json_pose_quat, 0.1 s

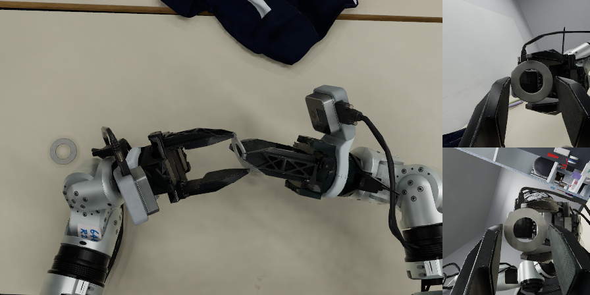R 303 -17 159, 18 91 38, 32 31 -90, 35. L 303 -1 158, 13 -92 36, -87 -28 -41, 35. Camera 241 10 683, 13 0 -99, -3 -100 0
{"right": {"position": [0.303, -0.017, 0.159], "rotation": [0.808, -0.559, -0.016, -0.186], "gripper": 0.035}, "left": {"position": [0.303, -0.001, 0.158], "rotation": [0.390, 0.331, -0.457, 0.728], "gripper": 0.035}}

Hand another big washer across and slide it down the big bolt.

{"right": {"gripper": 0.000}, "left": {"gripper": 0.048}}
